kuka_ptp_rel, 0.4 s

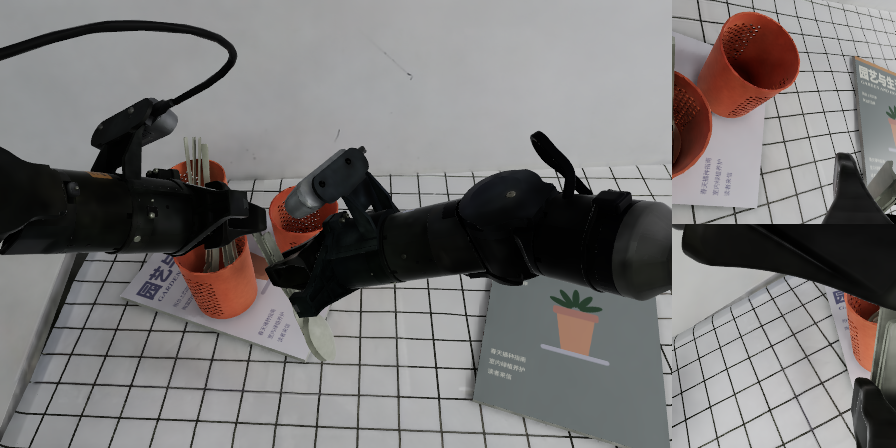R joints 39 98 -65 77 27 -77, 290 89 198, 26 81 -52, 86 -44 -25, 9. L joints -15 73 -56 -41 39 16, 317 126 242, 53 -55 -64, -27 -83 49, 26. Camera 2 24 580, 67 3 -74, 0 -100 -4

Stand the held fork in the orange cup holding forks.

R: GRIP(0.0)
L: PTP_REL {A1 0.01, A2 0.00, A3 -0.27, A4 0.49, A5 0.39, A6 -0.67}
L: GRIP(0.0)
